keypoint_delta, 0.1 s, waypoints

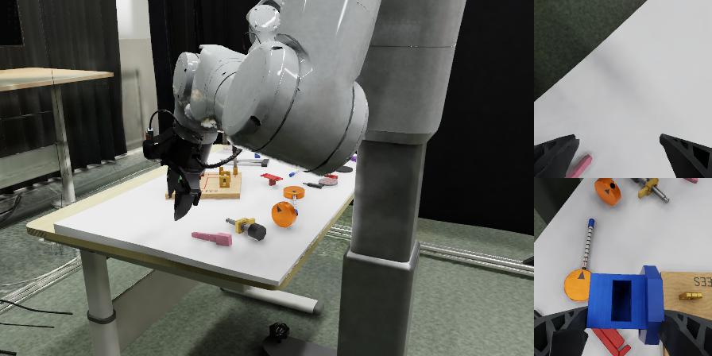R -4 229 1067, 1 86 -51, -100 0 -2, 48. L -172 317 778, -33 91 25, -32 -36 88, 58. Camera 389, 0 32 95, 100 0 0

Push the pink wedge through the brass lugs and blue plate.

R501499500455500497543501500 L563520483525510506463490482
